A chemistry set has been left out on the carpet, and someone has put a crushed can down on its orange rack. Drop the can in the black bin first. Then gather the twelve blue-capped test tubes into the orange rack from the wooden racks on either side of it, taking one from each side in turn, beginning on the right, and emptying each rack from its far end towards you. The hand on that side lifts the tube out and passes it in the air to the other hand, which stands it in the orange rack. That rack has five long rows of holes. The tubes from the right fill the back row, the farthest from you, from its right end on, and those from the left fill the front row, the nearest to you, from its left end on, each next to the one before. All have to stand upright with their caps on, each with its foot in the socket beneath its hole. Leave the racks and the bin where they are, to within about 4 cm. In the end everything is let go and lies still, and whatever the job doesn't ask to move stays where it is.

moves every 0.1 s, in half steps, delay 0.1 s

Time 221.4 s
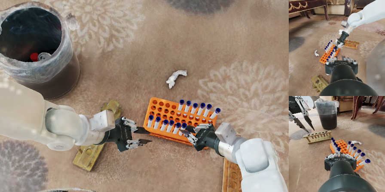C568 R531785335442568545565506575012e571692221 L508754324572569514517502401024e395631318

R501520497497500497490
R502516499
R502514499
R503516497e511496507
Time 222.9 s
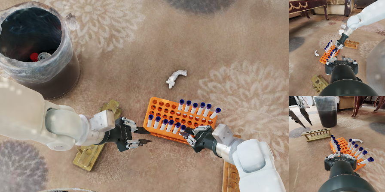C568 R531789335443569545565505575012e572692223 L508754324572569514517502401024e395631318

R502500499499500498512
R500498500
R506486494
R514478485
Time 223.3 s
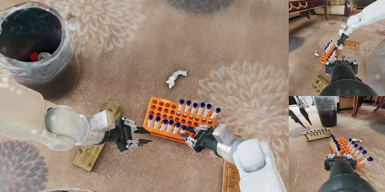C568 R531789335444570544566505575024e573691222 L508754324572569514517502401024e395631318

R535456472
R549436463e552478442
R559424457e560472434
R558420453
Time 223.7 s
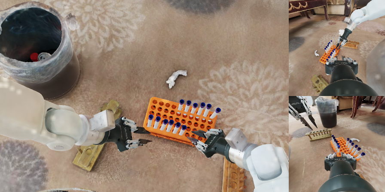C568 R540781328444570544566506575024e580689214 L508754323572569514517502401024e395631318

R556418454
R558418453
R555422456503500501537
R552426455502500499537
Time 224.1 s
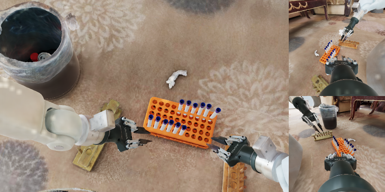C568 R552765319444570544566505575029e591682201 L508754323572569514517502401024e395631318

R539446466500498500527
R525462479500498500509
R509482491
R501494496
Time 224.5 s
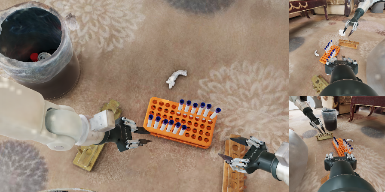C568 R559756313443570544565505576060e596676194 L508754323572569514517502401024e395631318

R496498499
hold
hold
hold
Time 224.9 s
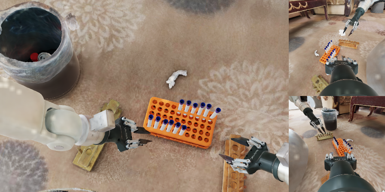C568 R560755313443570544565505576060e597675194 L508754323572569514517502401024e395631318

hold
hold
hold
hold
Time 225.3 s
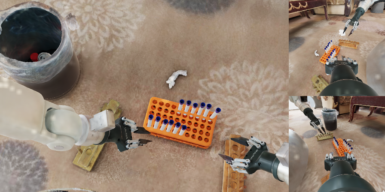C568 R559755313443570544565505576060e597675194 L508754323572569514517502401024e395631318

hold
hold
hold
hold
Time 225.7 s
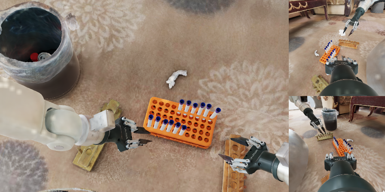C568 R559755313443570544565505576060e596675194 L508754323572569514517502401024e395631318

done
